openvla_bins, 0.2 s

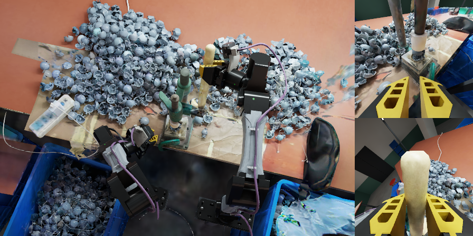R 87 -158 1129, -80 -42 43, 58 -38 72, 28. L -88 61 1340, 77 -37 52, 56 79 -26, 15. Camera 1378, 0 -30 -95

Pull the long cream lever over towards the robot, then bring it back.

131 120 145 99 121 130 59 128 128 128 128 128 128 40
